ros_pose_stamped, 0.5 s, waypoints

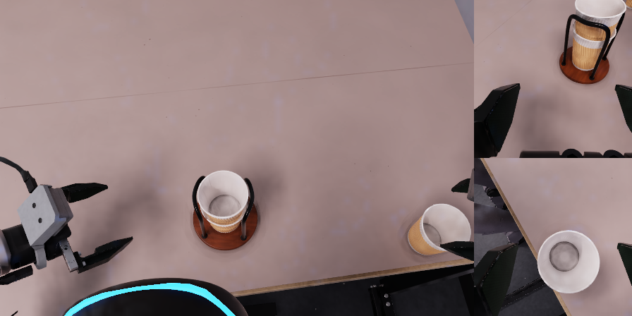R 178 -351 133, 26 48 -84, 87 -50 -2, 81. L 247 105 128, 34 -84 -43, -92 -38 2, 81. Camera 70 -41 678, 39 -6 -92, -14 -99 0
right_pose: {position: {x: 0.1778, y: -0.3514, z: 0.1326}, orientation: {x: -0.831, y: -0.477, z: -0.245, w: 0.150}}
right_gripper: {position: 0.0813}
left_pose: {position: {x: 0.2472, y: 0.1055, z: 0.1276}, orientation: {x: 0.705, y: -0.466, z: 0.441, w: 0.303}}
left_gripper: {position: 0.0814}

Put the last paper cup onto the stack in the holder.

right_pose: {position: {x: 0.1742, y: -0.3576, z: 0.1342}, orientation: {x: -0.839, y: -0.466, z: -0.241, w: 0.144}}
right_gripper: {position: 0.0818}
left_pose: {position: {x: 0.2472, y: 0.1049, z: 0.1278}, orientation: {x: 0.706, y: -0.468, z: 0.437, w: 0.304}}
left_gripper: {position: 0.0818}
